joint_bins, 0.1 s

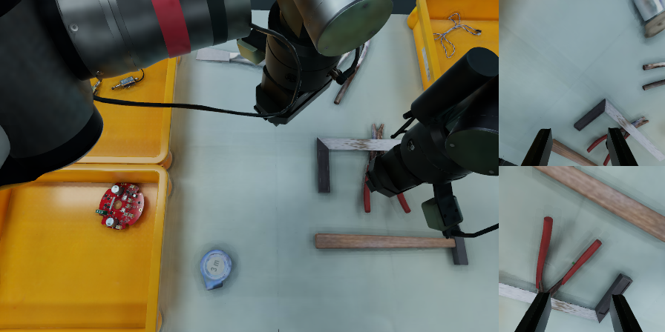R joints -38 -55 33 -115 -54 90 117, 275 -226 94, -4 4 -100, -41 91 5, 53. L joints -92 22 -64 -71 69 87 -22, 378 -44 163, 0 -4 -100, 67 -74 3, 53. Camera 142 34 612, 29 -3 -96, 0 -100 3

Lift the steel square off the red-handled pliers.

127 132 129 129 133 128 135 255 129 131 128 129 132 127 145 254
